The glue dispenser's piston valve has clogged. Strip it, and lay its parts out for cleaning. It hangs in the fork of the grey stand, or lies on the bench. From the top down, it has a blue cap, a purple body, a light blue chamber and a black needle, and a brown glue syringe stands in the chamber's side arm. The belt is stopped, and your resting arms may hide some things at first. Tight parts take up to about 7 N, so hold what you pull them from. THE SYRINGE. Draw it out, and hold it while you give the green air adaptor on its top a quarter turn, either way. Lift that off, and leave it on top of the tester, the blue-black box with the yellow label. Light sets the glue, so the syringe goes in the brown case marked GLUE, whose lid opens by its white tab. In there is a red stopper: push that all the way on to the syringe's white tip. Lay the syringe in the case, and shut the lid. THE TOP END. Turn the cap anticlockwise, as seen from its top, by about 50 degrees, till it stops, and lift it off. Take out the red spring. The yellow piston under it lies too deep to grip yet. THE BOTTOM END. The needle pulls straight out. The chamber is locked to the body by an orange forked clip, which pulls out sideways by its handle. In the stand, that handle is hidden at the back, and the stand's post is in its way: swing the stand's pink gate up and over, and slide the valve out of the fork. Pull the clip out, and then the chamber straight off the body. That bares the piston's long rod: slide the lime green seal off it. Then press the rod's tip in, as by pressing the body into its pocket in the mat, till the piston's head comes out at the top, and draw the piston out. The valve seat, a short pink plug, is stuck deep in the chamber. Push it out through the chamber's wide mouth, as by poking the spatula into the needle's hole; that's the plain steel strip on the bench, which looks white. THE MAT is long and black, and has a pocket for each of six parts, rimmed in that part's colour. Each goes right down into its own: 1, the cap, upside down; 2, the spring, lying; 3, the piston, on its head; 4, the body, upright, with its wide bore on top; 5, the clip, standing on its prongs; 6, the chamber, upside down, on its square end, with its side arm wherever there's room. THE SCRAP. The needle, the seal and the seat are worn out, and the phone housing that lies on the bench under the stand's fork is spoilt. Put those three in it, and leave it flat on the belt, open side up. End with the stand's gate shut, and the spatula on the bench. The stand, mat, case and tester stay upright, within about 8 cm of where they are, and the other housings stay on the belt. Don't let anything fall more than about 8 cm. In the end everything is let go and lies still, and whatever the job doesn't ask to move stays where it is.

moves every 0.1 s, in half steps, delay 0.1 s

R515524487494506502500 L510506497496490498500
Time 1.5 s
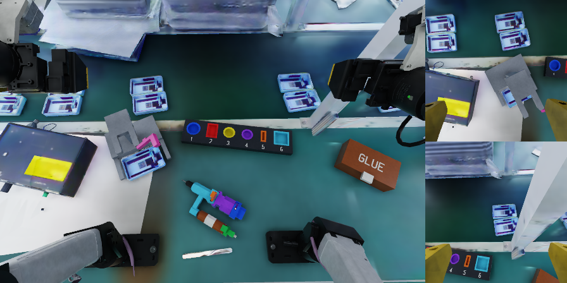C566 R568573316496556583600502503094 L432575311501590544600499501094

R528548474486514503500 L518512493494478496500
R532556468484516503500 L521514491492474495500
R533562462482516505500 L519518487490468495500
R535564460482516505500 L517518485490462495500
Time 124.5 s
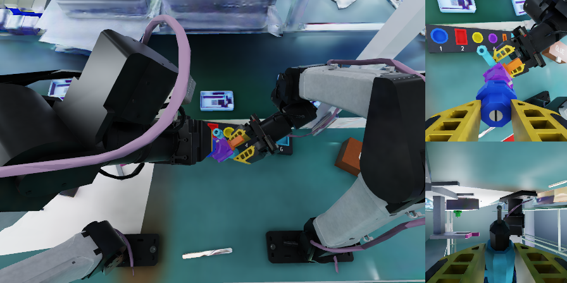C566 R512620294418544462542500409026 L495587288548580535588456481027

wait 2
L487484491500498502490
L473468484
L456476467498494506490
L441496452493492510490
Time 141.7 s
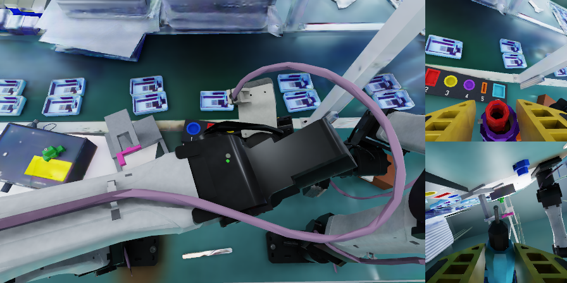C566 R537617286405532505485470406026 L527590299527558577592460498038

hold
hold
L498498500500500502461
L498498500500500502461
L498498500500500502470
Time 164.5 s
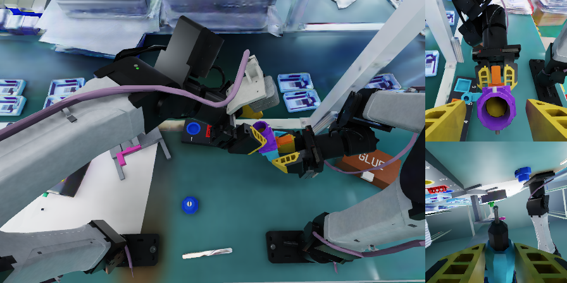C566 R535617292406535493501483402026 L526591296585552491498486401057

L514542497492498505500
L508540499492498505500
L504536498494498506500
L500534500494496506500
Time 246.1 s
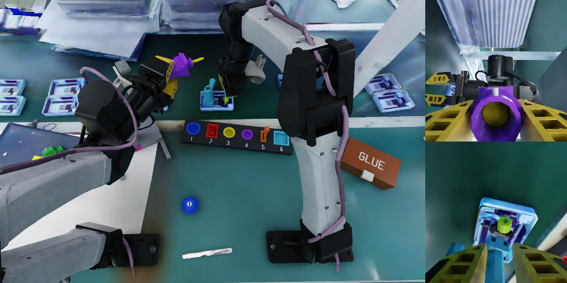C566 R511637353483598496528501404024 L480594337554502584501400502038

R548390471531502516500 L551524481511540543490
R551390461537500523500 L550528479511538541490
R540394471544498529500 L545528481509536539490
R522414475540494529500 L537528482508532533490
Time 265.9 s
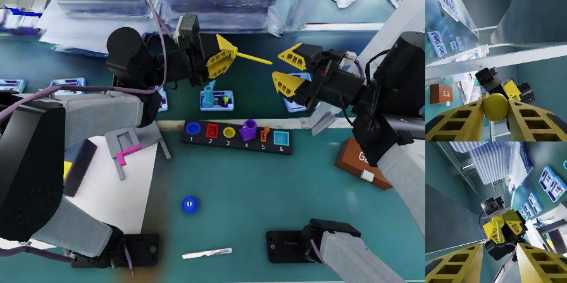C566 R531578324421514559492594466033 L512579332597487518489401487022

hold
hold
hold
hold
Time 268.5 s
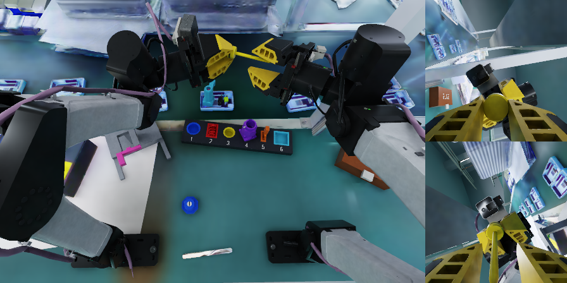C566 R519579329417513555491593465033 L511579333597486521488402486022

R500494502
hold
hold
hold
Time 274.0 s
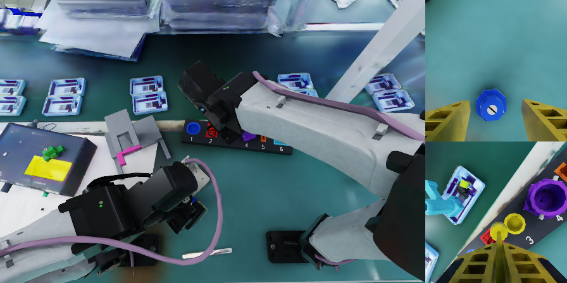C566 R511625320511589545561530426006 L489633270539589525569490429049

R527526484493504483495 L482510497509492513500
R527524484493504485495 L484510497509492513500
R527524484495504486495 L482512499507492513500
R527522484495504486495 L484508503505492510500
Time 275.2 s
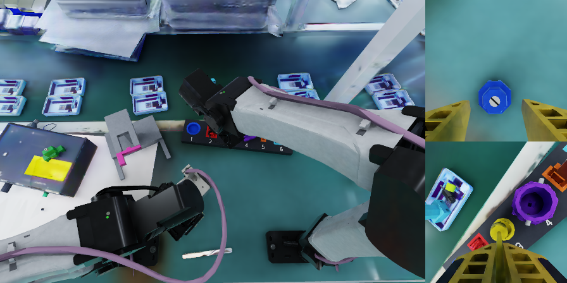C566 R514629318517589542561524424006 L487635268531590530571499430049

hold
hold
hold
R498498502
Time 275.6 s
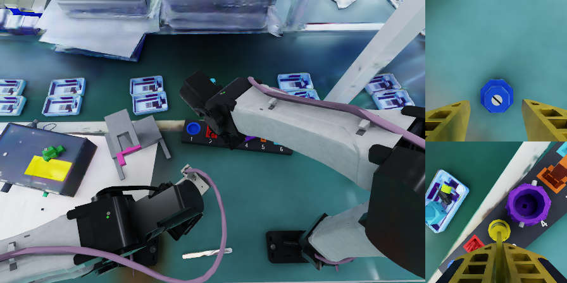C566 R514629317518589542561523424006 L486636268530590531572499431049

R498498502
hold
R498498502
R498498502
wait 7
R496500502 L504510502
R494502502500498502495 L504522504
R494508502 L504536502
R496514500 L504544502
R498518498 L506530502
R500524496 L512512505502500494500
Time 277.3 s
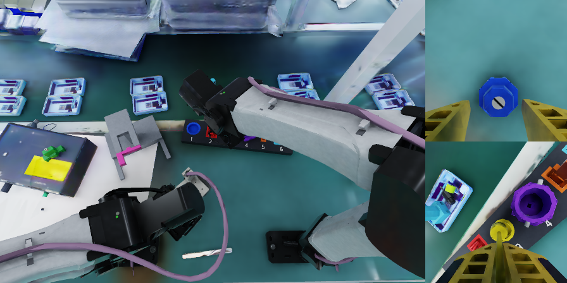C566 R513629318517589543561525424006 L485641268528591530572501431049

R501526492 L514500507505500492500
R501528490 L512498505502500494500
R501530488 L506500504
R501530488 L504500502
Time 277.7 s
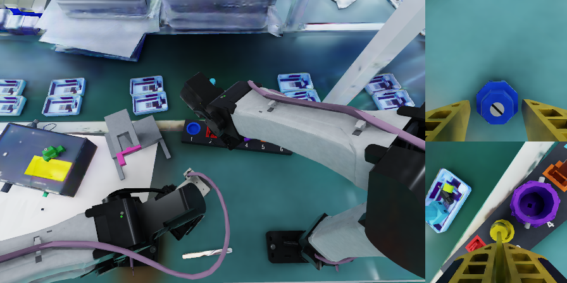C566 R514631318517589543561525425006 L486642268529591530572500431049

R499526490
R499524492
R500520494
R504518496
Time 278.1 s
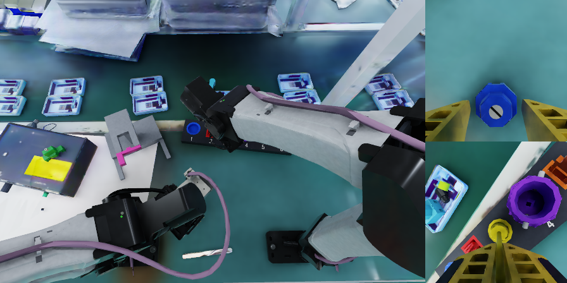C566 R513633318517589543561525425006 L487642269530590531572500431049

R504518500486500497495
R506518504476500494495
R502518506466498494495
R501518508460498495495
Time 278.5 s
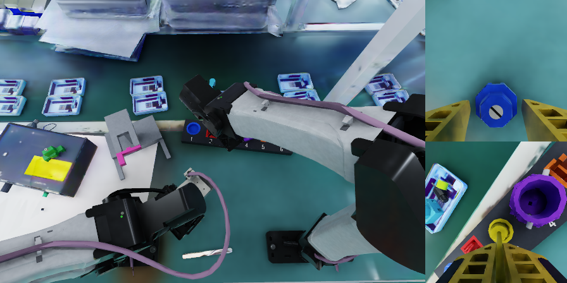C566 R513633318518590540561521424006 L487642269530590531572500431049

R504520506468498496495
R504522506468498498495
R503524508466498498495
R502524506470498498495
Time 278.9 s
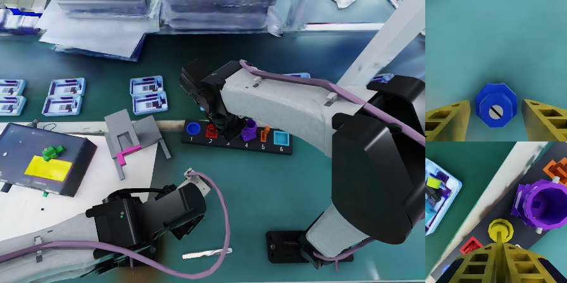C566 R513632320519595526561509421006 L487642269530590531572500431049

R502526504480498499495
R502528500488498499495
R502528500490498499495
R502526500490498499495
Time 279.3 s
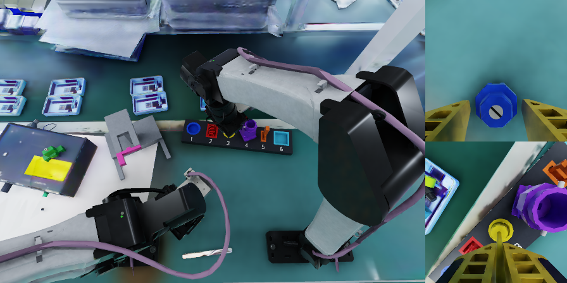C566 R513632320520596520561503421006 L487642269530590531572500431049

R502528500490498499495
R502528500492500499495
R502528498492500499495
R502528500492500499495
R502520496498498500495 L500500500500500500460
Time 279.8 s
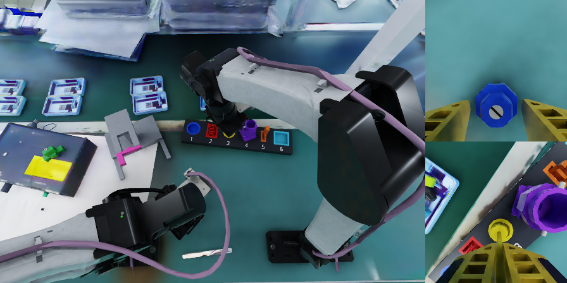C566 R513632320520596519562503421006 L487642269530590531572500431049

R500514494502498500495 L500500500500500500460
R501510492504498500495 L500500500500500500468
R501506490512498501495 L500500500500500500473
R505502488518498501495 L500500500500500500473
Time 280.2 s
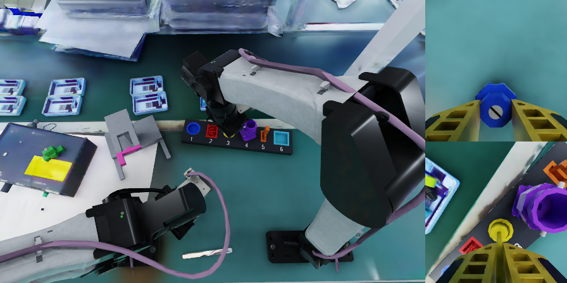C566 R513632320519596521562505421006 L487642269530590531572500431027

R505498486524500502495 L500500500500500500473
R503496490522502503495
R500494494522502503495
R502492498516502501495
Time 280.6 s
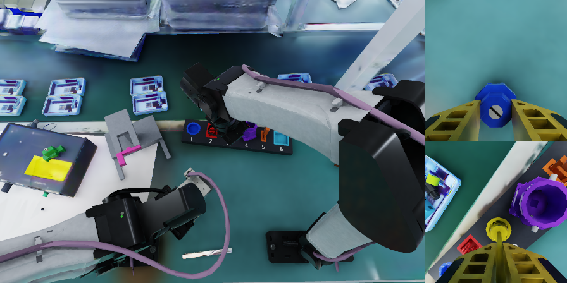C566 R513633318518593531562513423006 L487642269530590531572500431027

R502492500510502501495
R502492500
R504494498
R504494498
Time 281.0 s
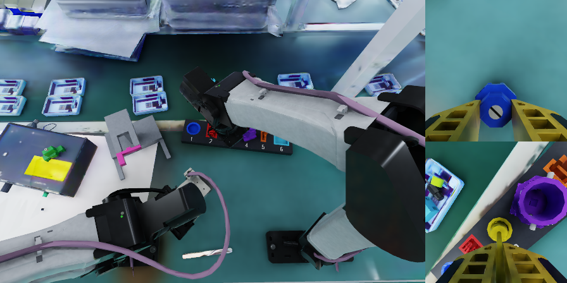C566 R513632318518592534562517423006 L487642269530590531572500431027

R504494498
R502496498
hold
hold
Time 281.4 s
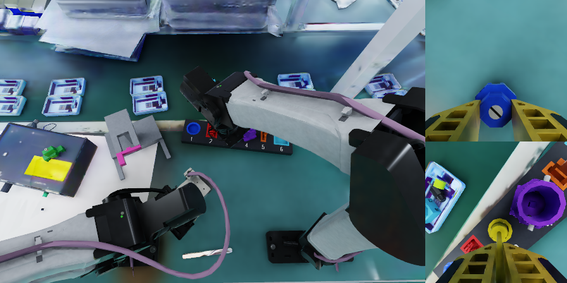C566 R513632318518592536562518423006 L487642269530590531572500431027

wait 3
R500502498
R500502496
R500504494
R500506494
R500508496
R500512496
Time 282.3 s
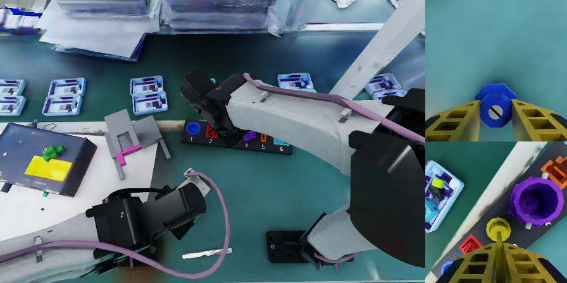C566 R513632318518592536562518423006 L487642269530590531572500431027

R502516502492500503495
R504518506486500505495
R504516506486500505495
R497516508478498503495
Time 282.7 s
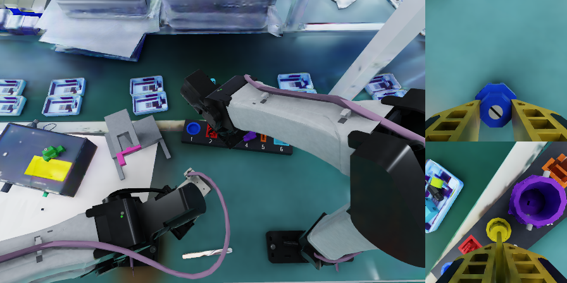C566 R513633318516592535561519423006 L487642269530590531572500431027

R495518512470496498495
R495518514464496496495
R497516514460496495495
R499512510470498498495
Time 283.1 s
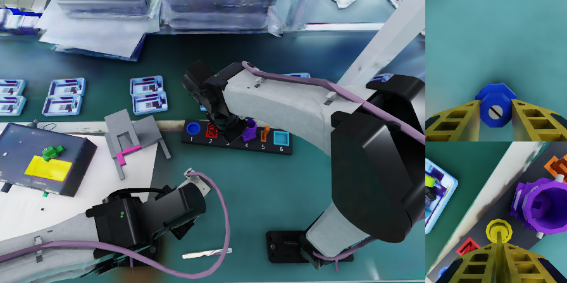C566 R513634319518595524561508421006 L487642269530590531572500431027

R500510504480498501495
R500510502490498501495
R498508504494498502495
R498508504494498502495
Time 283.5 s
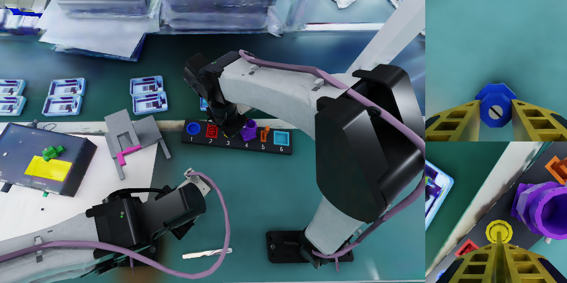C566 R513634320518597517561502421006 L487642269530590531572500431027

R498508504494498502495
R498508504494498502495
R498508504
R498504502
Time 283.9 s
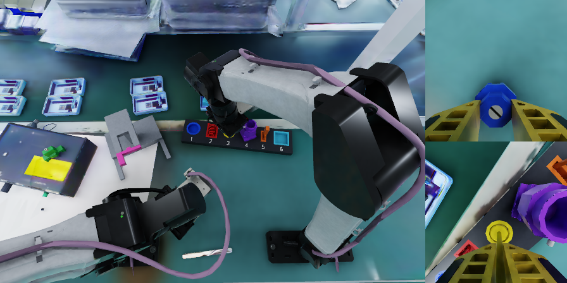C566 R513635320518597515561501421006 L487642269530590531572500431027

hold
hold
hold
R498500502500500500521
R498500502500500500521
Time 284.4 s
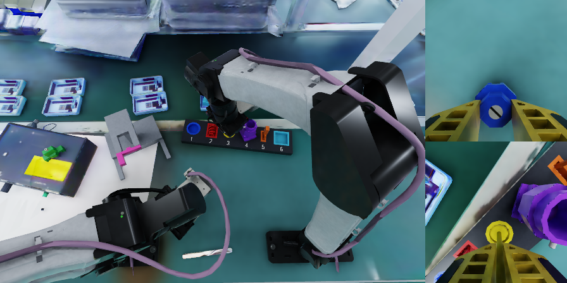C566 R513635320518597514562500421007 L487642269530590531572500431027

R498500500500500500516
hold
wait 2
R500456498 L500466502500500498490
R500412496 L500432506500498496490
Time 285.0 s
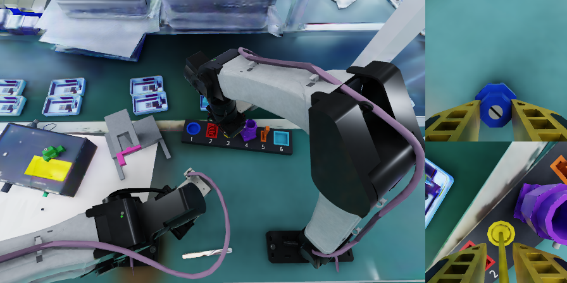C566 R513635321518597514562500421025 L486642269530590531572500431027

R500394496500500502500 L503424514497498488490
R507398488500500504500 L511430519495498482490
R516426477499500508500 L508448523490498475490
R516444475499500512500 L514450523484500469490
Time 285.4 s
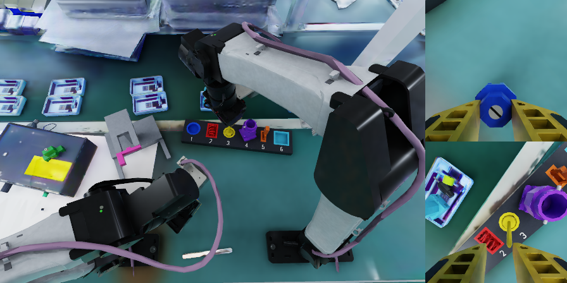C566 R511623323515597516562503421025 L486633272534588532576494435027

R511450481503498522500 L526434532483502459490
R507452482504496530500 L538422537485504449490
R505454482507494539500 L544416537488506445490
R499456486511494547500 L546416535488508443490
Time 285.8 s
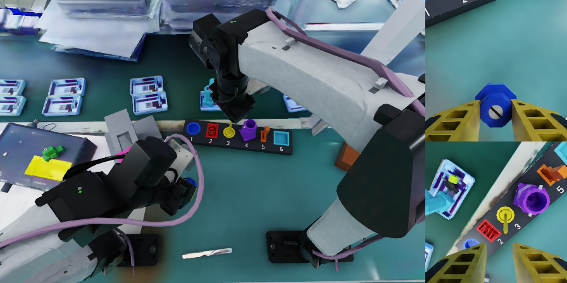C566 R514615321504599517560511421025 L486626280548584527579473444027

R491454489513492551540 L550414537490508441490
R484452493512492553540 L549414541490506441490
R480450495514490553522 L549414543492506439490
R480448495514490553500 L547414545494504437490
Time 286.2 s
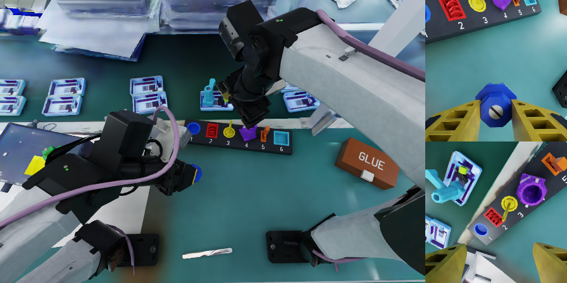C566 R515610319484596521556526422065 L488620285563575522573453451027

R480448493516490553500 L547408547494502437490
R480444495516490553500 L545402547494500437490
R480442495518488555500 L543396551494500437490
R478440495518488555500 L541394553494498437490
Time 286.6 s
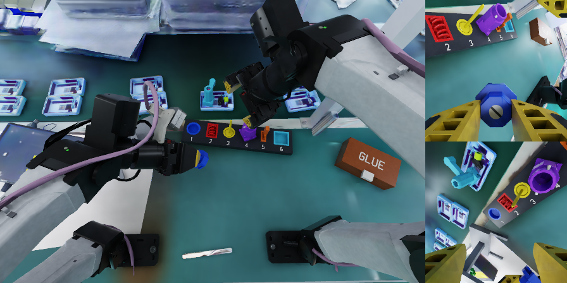C566 R515604318462589525549542424065 L492614292578559520562432460027

R478440495518488555500 L539394553494498437490
R478436493520488555500 L537392553494498437490
R478434493520488555500 L533392552494496437490
R480432493520488555500 L529396550494496439490
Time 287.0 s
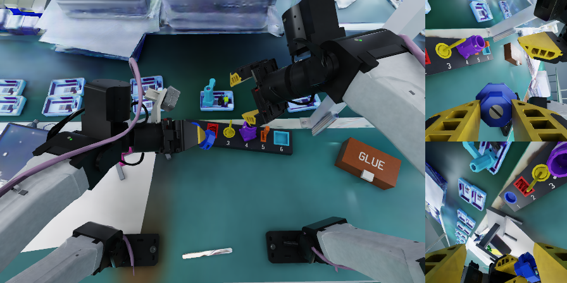C566 R515598318442576529537557426065 L496604300589539522544416470027

R480430493522488558500 L529402546492498441490
R480430493520488557500 L527406542490498441490
R481428489520488557500 L525404544492496441490
R481424491522488558500 L523400544494494441490
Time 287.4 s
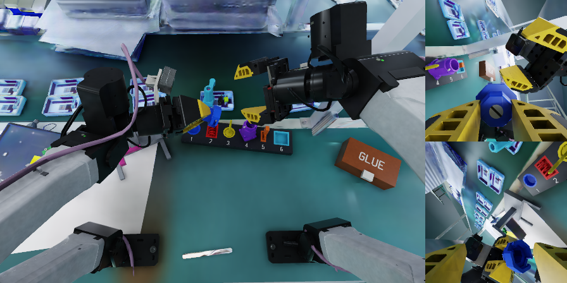C566 R514592317425558532523568430065 L499596309595517526523405481027

R483420489522488558500 L521394542496494442490
R487416487524488558500 L519392541498492442490
R487428489521490544500 L514410525503496456490
R489442491518490529500 L507426511508498470490
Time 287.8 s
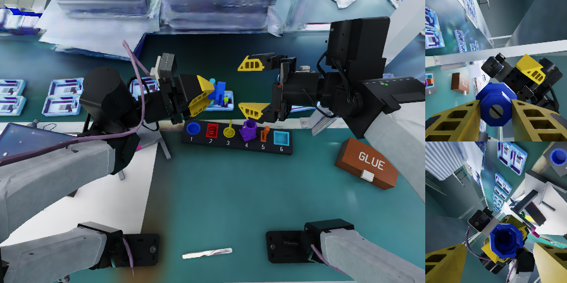C566 R514586317414537535505575434065 L502588317595497531500400491027

R488454493515492517500 L502438500511498481490
R493468491513492511500 L502452498513498489490
R495476492511494509500 L504462498513500491490
R495478490510494507500 L504466498513500493490
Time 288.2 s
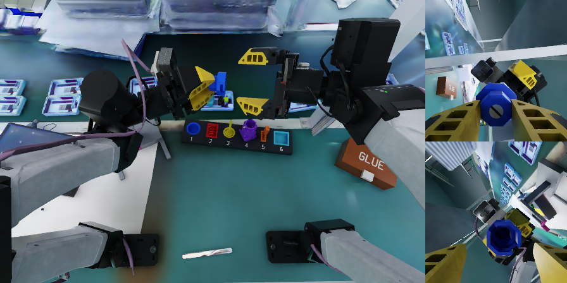C566 R513581317410528534500577437065 L502583318594489532492401491027

R497482492510496505500 L504470498510500495490
R498488494506498502500 L502480502508500497490
R500496498 L502486502
L500494502
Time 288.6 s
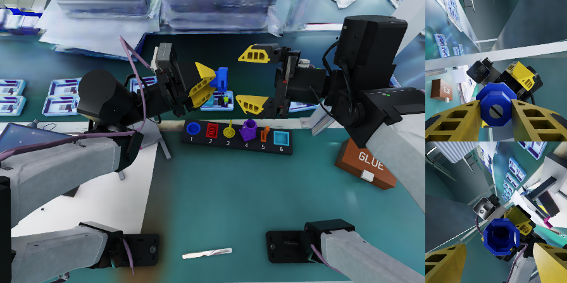C566 R512579316409525534500580440065 L503579317594485531489402486027

R500504500
R500504500
R500504502 L500504502
hold
L500504502
L500504500
L500504500
L500504500
L500504500
L500504500
L500504500
L500504500
L500504500
L500504500
hold
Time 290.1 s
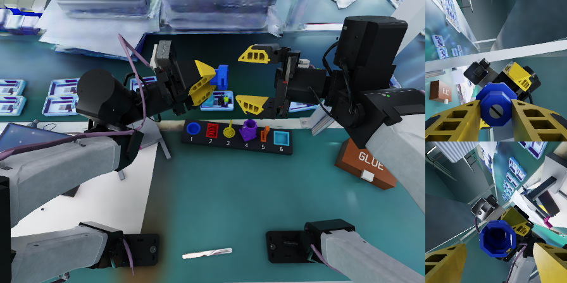C566 R512579316409525534500580440065 L503579318594485531489402486027

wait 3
R488498499
R476498498502498498500
R472496500
R478494503
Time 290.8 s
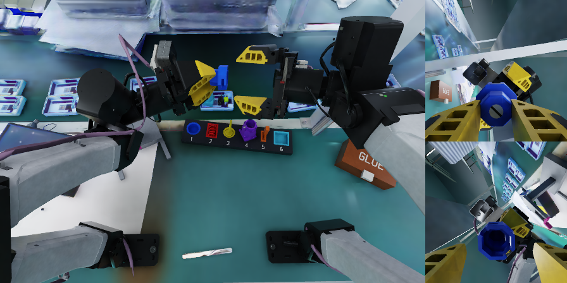C566 R511580316409526533500579439065 L503579318594485531489402486027

R483492507
R483492509
R480492507
R480492507
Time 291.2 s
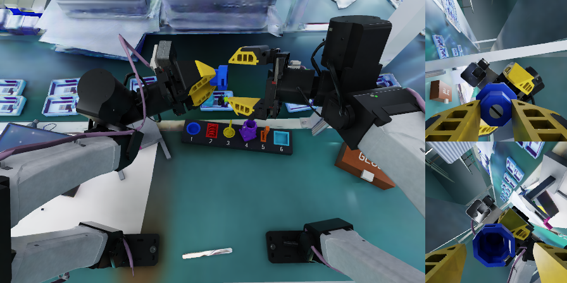C566 R508580316409527533501579439065 L503579318594485531489402486027

R482492507
R483494507
R488494505
R494494506
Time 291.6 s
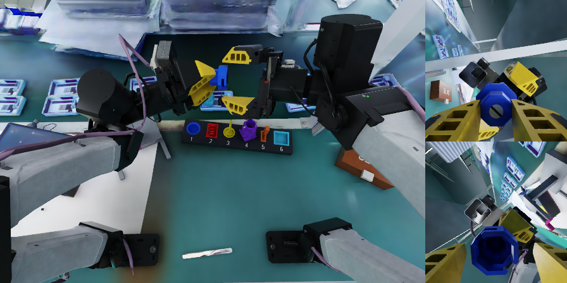C566 R505580316410527533501579439065 L503579318594485531489402486027

R496494504
R496494502
R496494502
R496494502
